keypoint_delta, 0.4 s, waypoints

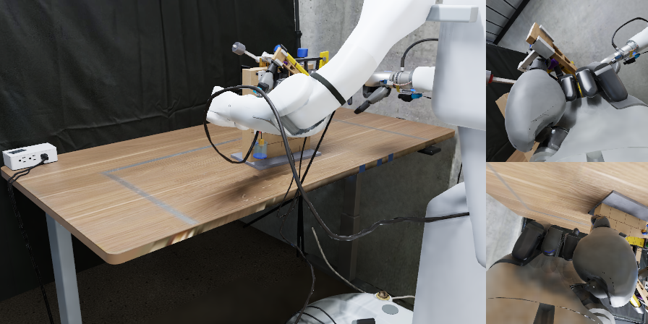R 356 337 1545, -28 90 32, 23 39 -89, 38, tips -83 -140 224, -80 -186 225, -38 -138 130, -17 -140 127, 0 -149 119. L 113 188 1431, 34 -85 41, 71 52 49, 12, tips -51 160 216, -53 181 218, -22 149 125, -2 151 121, 15 158 110. Camera 496, 0 32 95, 100 0 0

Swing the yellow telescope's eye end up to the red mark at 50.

R500500500499498504501502496t500499500i500500500 L499500500509508507491493493t498496502i500501500l500500500
